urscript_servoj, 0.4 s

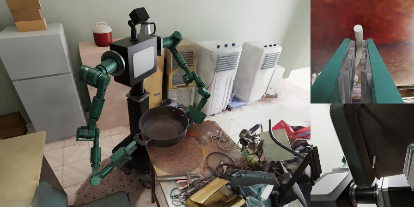R joints -105 70 133 -41 108 129 -27, 281 -402 126, 18 95 25, -21 28 -94, 66. L joints 40 87 -38 -48 -76 65 -111, 435 46 32, -19 -61 -77, 95 -30 0, 6. Torso joints 10. Base. Camera 867 -1001 1015, -48 67 -56, 82 58 0
servoj([-1.8343, 1.2297, 2.3286, -0.7070, 1.8824, 2.2497, -0.4779]) # right
rq_move(46) # right
servoj([0.7019, 1.5211, -0.6717, -0.8379, -1.3249, 1.1415, -1.9329]) # left
rq_move(235) # left
set_torso([0.010])
set_base([0.000, 0.000, 0.0000])

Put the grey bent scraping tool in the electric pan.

servoj([0.6906, 1.4944, -0.6970, -0.8689, -1.3212, 1.1764, -1.9477]) # left
rq_move(252) # left
set_base([0.000, 0.000, -0.0001])
